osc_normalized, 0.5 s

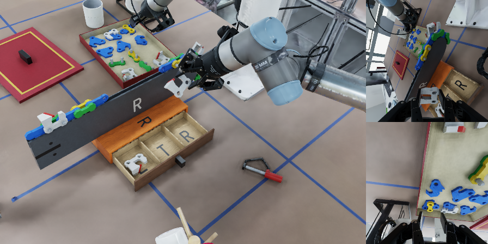R 204 -416 76, 7 -61 -79, 99 10 0, 48. L 400 88 231, 22 -61 -76, -42 65 -64, 47. Camera 936 621 904, -47 -46 -75, -75 66 7

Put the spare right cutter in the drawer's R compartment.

[0.000, 0.000, 0.000, 0.000, 0.000, 0.000, -0.09, -0.025, 0.060, -0.443, 0.645, -0.135, -0.312, 0.83]
